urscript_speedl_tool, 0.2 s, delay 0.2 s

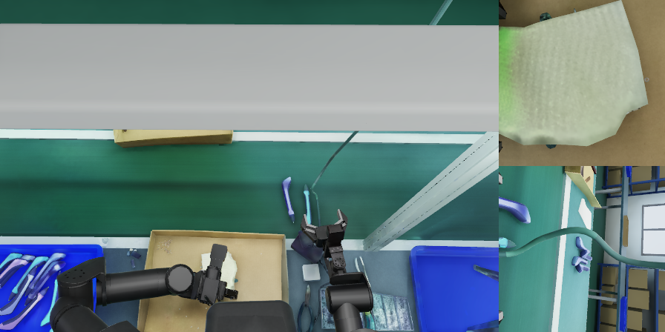R 231 1231 394, -13 27 95, 99 -2 14, 107. L -117 1329 143, 0 100 0, 98 0 -19, 107. Camera 1356, 0 91 41, 100 0 0

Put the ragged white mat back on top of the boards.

speedl(in_tool([0.000, 0.000, 0.000, 0.00, 0.00, 0.00]), a=5) # right
rq_move(0) # right
speedl(in_tool([-0.004, -0.001, -0.135, 0.00, 0.00, 0.00]), a=5) # left
rq_move(0) # left
